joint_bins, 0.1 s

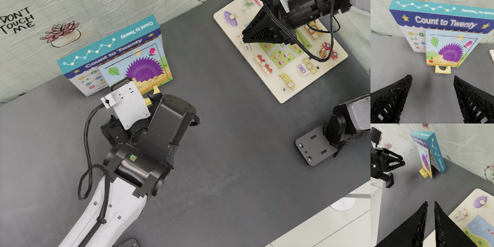R joints -10 83 49 -47 -56 -47, 274 -214 138, 24 80 -55, 73 -52 -44, 16. L joints -59 84 54 -32 -36 -52, 257 74 132, 69 -3 -72, 0 -100 4, 83. Camera 66 62 801, 17 -10 -98, -50 -86 0

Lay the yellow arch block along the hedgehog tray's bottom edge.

128 128 128 128 128 128 43 128 126 127 127 129 129 227
